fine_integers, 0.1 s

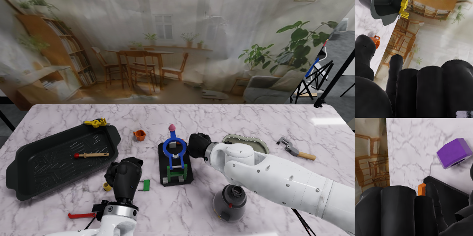R 522 -112 70, 40 -31 -86, -63 -78 -1, 56, tips -33 -114 189, -17 -190 203, -24 -135 99, -2 -129 88, 10 -129 84. L 387 161 152, 58 36 -73, 81 -14 57, 31, tips -17 135 199, -3 170 190, -23 135 90, -9 132 79, 7 126 76. Camera 96 -11 705, 68 0 -73, 0 -100 1
52198,-11181,7006,27152,-9605,7430,5556,-3279,-11417,18948,-1665,-19025,20284,-2377,-13481,9868,-246,-12916,8827,1036,-12874,8424,38700,16146,15204,19844,19500,10673,3073,-1690,13524,19871,-332,17001,19001,-2262,13459,8968,-947,13213,7923,681,12588,7580

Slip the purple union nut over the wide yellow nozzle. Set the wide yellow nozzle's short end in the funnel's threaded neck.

52200,-11189,7005,27151,-9608,7428,5817,-3202,-11489,18943,-1658,-19015,20282,-2377,-13482,9867,-250,-12919,8823,1036,-12873,8425,38803,16744,15811,19435,20016,8539,3429,-1685,13525,19870,-289,16922,18955,-2263,13460,8968,-949,13215,7922,680,12588,7579
